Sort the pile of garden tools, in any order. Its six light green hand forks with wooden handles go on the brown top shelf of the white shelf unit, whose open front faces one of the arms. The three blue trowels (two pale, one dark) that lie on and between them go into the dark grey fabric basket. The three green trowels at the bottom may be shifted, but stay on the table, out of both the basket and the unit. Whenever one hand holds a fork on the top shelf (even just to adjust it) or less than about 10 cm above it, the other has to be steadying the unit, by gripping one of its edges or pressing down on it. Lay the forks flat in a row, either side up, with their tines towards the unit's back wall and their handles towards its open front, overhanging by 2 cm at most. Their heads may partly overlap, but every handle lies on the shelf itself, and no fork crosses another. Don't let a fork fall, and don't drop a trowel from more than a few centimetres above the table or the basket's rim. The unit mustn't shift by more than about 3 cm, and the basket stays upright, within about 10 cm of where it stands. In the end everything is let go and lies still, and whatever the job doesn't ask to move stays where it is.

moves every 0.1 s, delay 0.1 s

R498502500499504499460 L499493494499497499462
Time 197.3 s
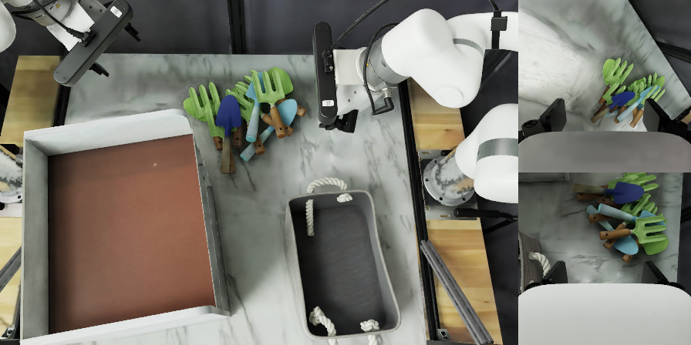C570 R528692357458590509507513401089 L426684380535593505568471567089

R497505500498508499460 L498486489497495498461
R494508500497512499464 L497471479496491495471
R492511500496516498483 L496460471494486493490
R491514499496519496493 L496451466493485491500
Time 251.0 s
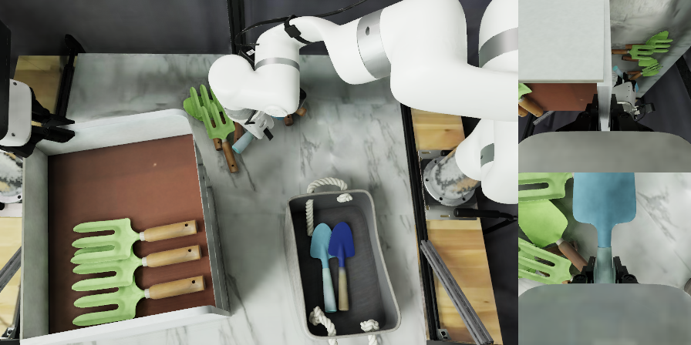C570 R494723358512598514425500567021 L420653323563577511482500598011

R497496499
hold
hold
R502495493499494500490
R505491486499489500490
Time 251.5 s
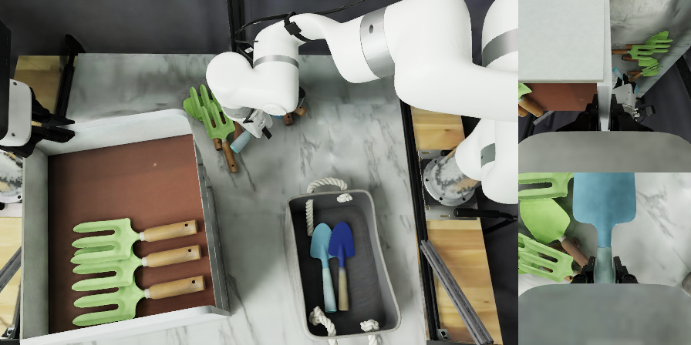C570 R493721357511598513424500565021 L420653323563577511482500598011

R511483473499482501490
R517479462498474501490
R521477454497472501490
R525479450498472501490
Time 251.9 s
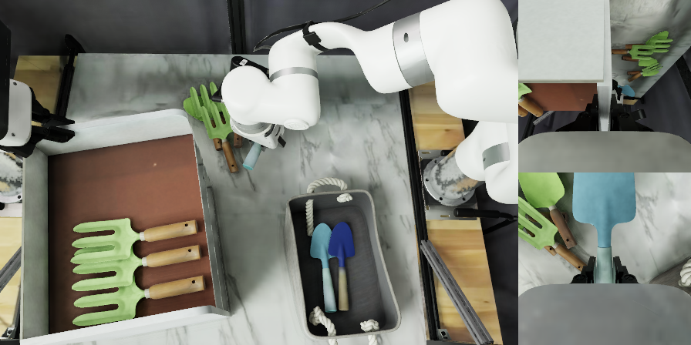C570 R499714343506599514407501537021 L420653323563577511482500598011

R528483446499477501490
R531487443498483501490
R534493443499489500490
R535497443500493500490
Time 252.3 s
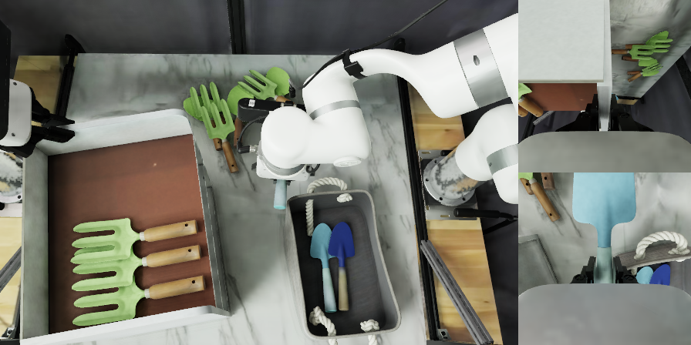C570 R511707320501599512400500507021 L420653323563577511482500598011

R535500443499493500490
R535501443499493500490
R535502443500493500490
R535502443500493500490
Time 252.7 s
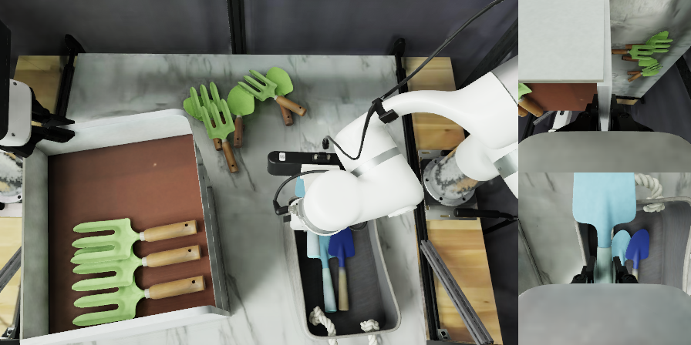C570 R526707295500599511400500498021 L420653323563577511482500598011

R531510451500494500490
R526519459500495500490
R516534477500497499490
R507543491
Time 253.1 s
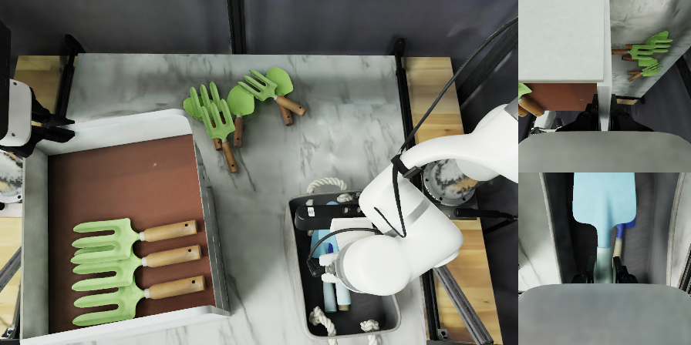C570 R537714274498600510401499490021 L420653323563577511482500598011

R506547500
R504546502
R503536503
R503526503
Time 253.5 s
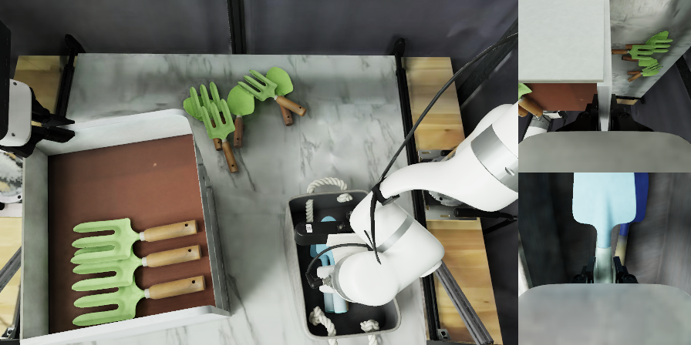C570 R538730273498599510401499490021 L420653323563577511482500598011

R501520502
R502519502
R501511501501500500514
R501503501501500500512
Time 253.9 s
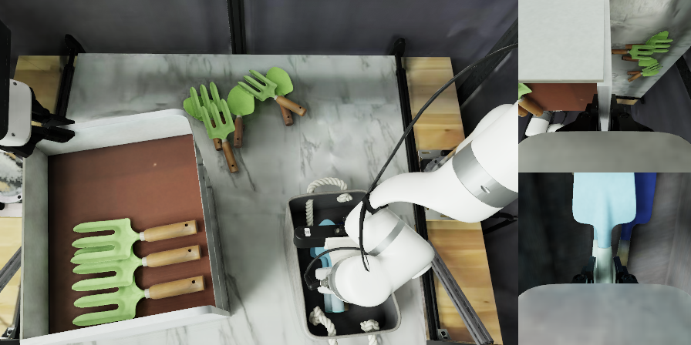C570 R539738274499599511401500490021 L420653323563577511482500598011

R500500500500500500510
hold
hold
hold
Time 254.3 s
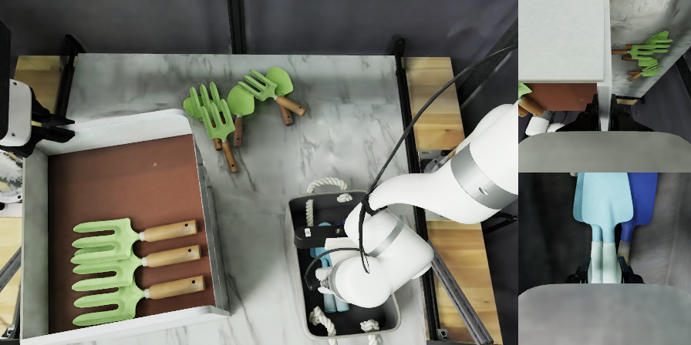C570 R539739274499599511401500490032 L420653323563577511482500598011

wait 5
R500489500
R500478500
R498459497
R499446497
R492439501498499502508
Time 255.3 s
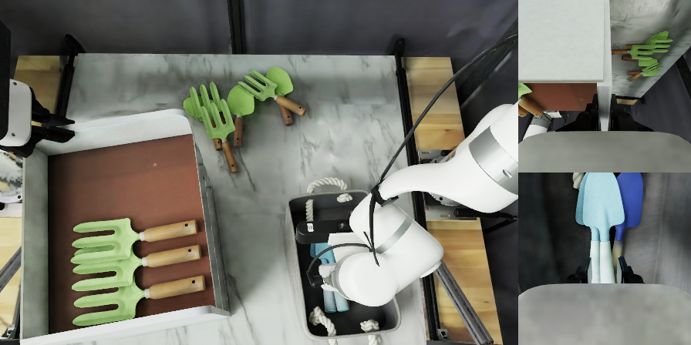C570 R540727275500599512400501490032 L420653323563577511482500598011

R489438507498499502508
R479452525498498501506
R470467540498496501500
R469481549499497501500
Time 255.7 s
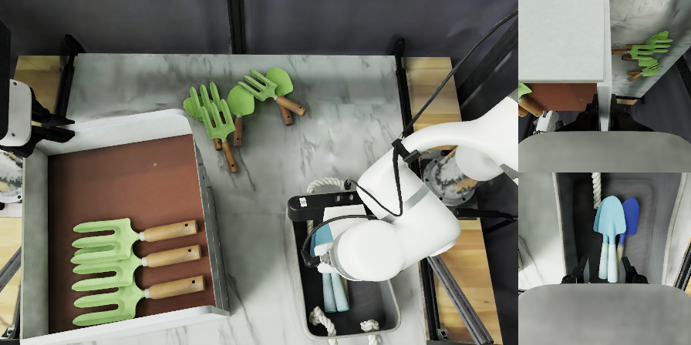C570 R533705283499599510401501485040 L420653323563577511482500598011

R468486550499497501500
R468498551500497500500
R466506551499497500500
R468519550499497499500
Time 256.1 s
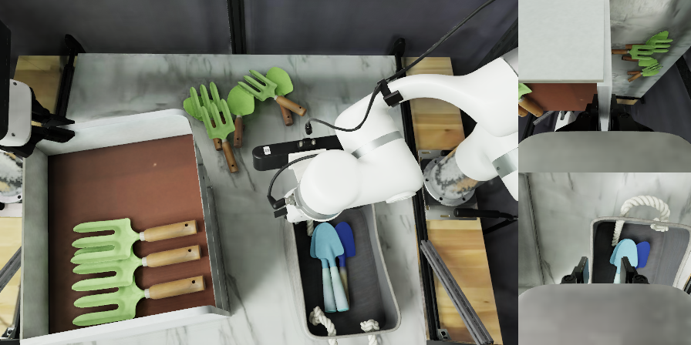C570 R519702304497600509402500478040 L420653323563577511482500598011

R468527548500497499500
R470533546500496499500
R470534544499496499500
R475532540499498499500
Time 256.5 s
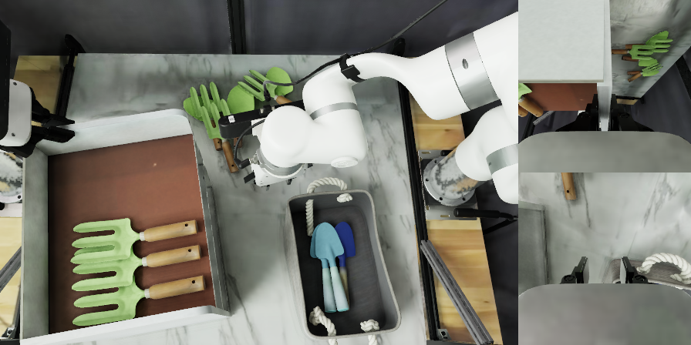C570 R504713324497600508404499471040 L420653323563577511482500598011

R477529536500498499500
R484520524
R490512514500499500500
R495504506
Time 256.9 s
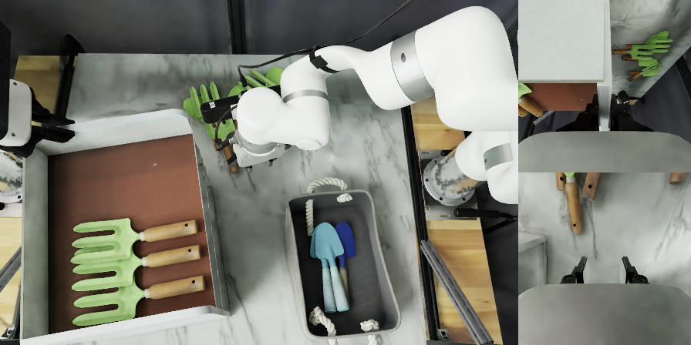C570 R496723337497600507405500467040 L420653323563577511482500598011

R500502502
R500500500
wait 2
R496503509
R492505519
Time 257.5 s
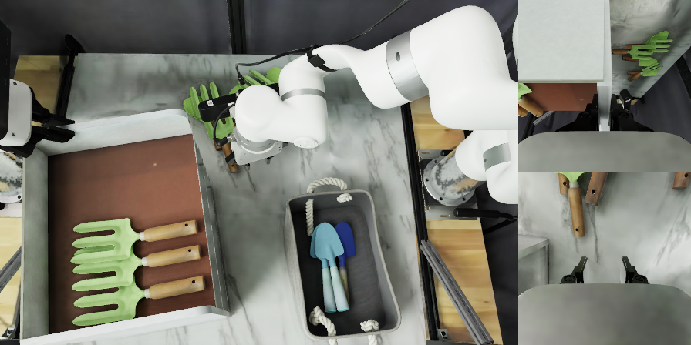C570 R495724339497600507406500467040 L420653323563577511482500598011

R483512526499501499500
R476517529
R472524517
R468528502499500500500
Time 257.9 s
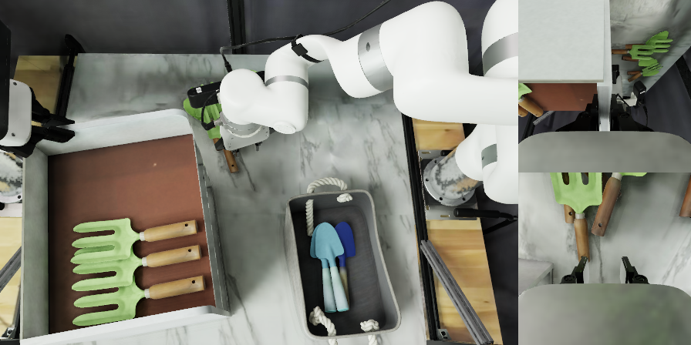C570 R487729349498600506406500467040 L420653323563577511482500598011

R478530496
R487529496
R495524497
R499519498
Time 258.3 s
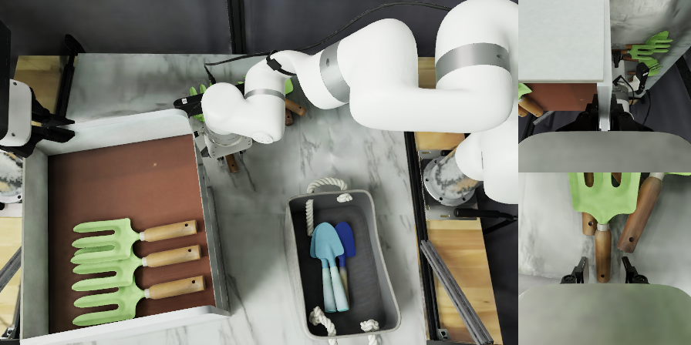C570 R479741348498600505406500467040 L420653323563577511482500598011

R500515499
R500513499
R500507499500500500460
R500502499500500500460
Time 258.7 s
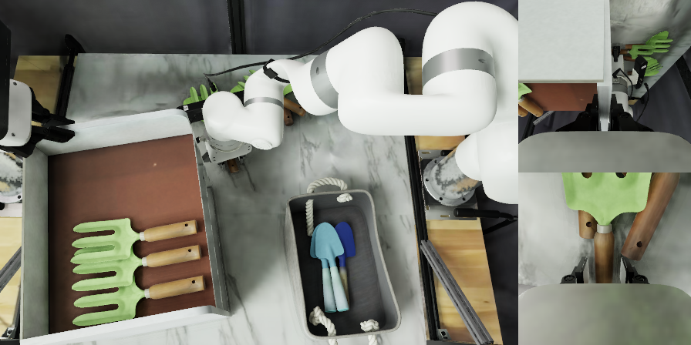C570 R479747348498600505406500467027 L420653323563577511482500598011

R500500500500500500473
R500500500500500500480
R500500500500500500480
R500500500500500500480
R500490500
R500479500
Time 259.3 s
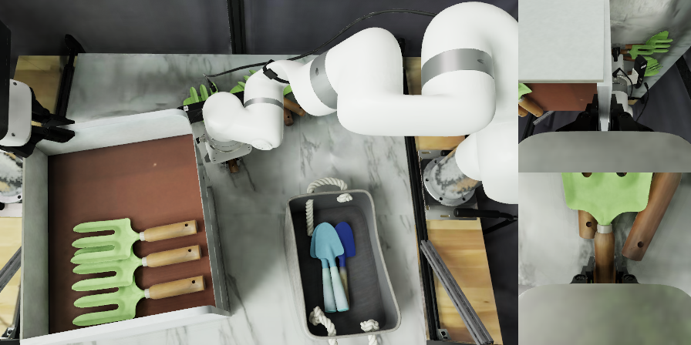C570 R479747348498600505406500467021 L420653323563577511482500598011

R498470502
R498467504
R497461509
R497457512
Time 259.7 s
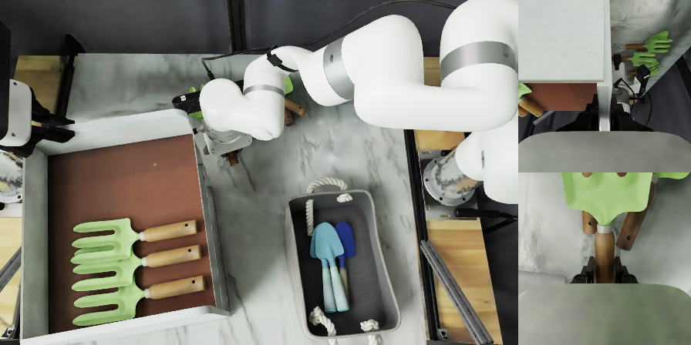C570 R480735349499600505406501467021 L420653323563577511482500598011

R496465510
R497476508
R499489504
R498496501
